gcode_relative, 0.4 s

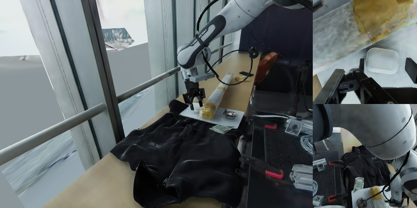R 617 -178 8, -30 14 -94, 41 91 1, 67. Camera 345 571 404, 54 -73 -42, -82 -56 -8

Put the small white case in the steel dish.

G91 G1 X-2.2 Y0.5 Z-6.0 A-0.1 B-0.3 C0.1 S66.6
